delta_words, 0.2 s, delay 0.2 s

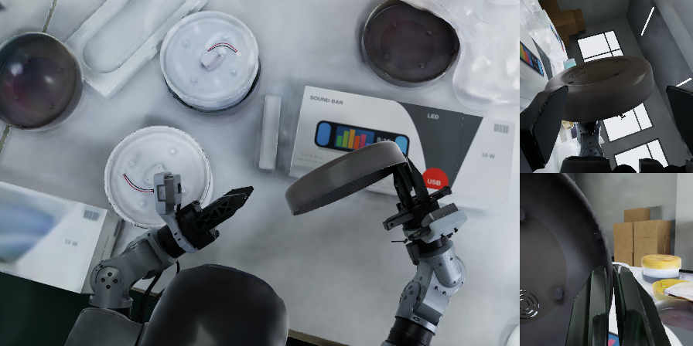R 198 770 184, -38 -33 87, 91 7 42, 4. L -23 767 135, 83 -27 49, -13 -94 -31, 74. Camera 978, 0 98 21, 100 0 0

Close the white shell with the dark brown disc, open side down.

R left 4 up 8 away 5 tipaway 4 cw 1 tipleft 1 close 4 L right 16 down 8 near 12 tipnear 4 cw 3 tipright 1 open 1
